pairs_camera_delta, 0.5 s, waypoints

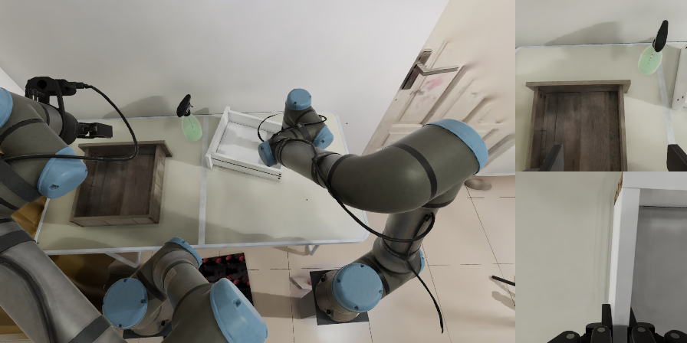R 115 -80 1149, -5 46 89, -98 -20 5, 12. L -419 -93 731, -3 -2 100, 100 -3 3, 87. Camera 1028, -1 -48 -88

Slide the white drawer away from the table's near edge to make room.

R: position x=+4 y=-41 z=+21 rotation rx=-0.3 ry=-3.5 rz=-6.6 grip=-12
